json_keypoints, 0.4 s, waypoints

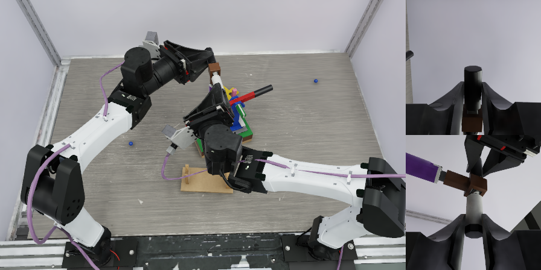R 297 -25 351, 99 16 -1, -5 39 92, 20. L 405 -3 355, 65 -76 0, 0 0 100, 20. Camera -182 16 959, 51 -1 -86, -3 -100 -1
{"right": {"points": [178.2, -43.8, 352.7, 297.7, -32.5, 333.2, 295.6, -16.8, 369.7]}, "left": {"points": [326.6, 87.5, 354.5, 405.1, -3.2, 374.8, 405.2, -3.3, 334.9]}}

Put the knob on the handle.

{"right": {"points": [183.4, -42.6, 351.8, 302.9, -30.5, 338.8, 301.3, -19.5, 364.4]}, "left": {"points": [326.5, 87.4, 354.7, 405.1, -3.3, 368.2, 405.2, -3.3, 341.8]}}
